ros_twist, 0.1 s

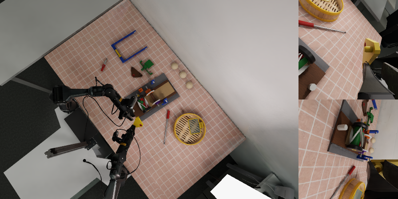R 261 -115 188, 71 40 -58, 54 22 82, 20. L 300 -66 244, 2 -82 -57, -72 -41 56, 23. Camera 341 -178 1400, 9 11 -99, 78 -63 0

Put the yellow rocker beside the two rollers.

right_twist: {linear: {x: 0.000, y: 0.000, z: 0.000}, angular: {x: 0.00, y: 0.00, z: 0.00}}
right_gripper: {position: 0.000}
left_twist: {linear: {x: 0.008, y: -0.049, z: -0.038}, angular: {x: -0.03, y: 0.10, z: -0.06}}
left_gripper: {position: 0.024}
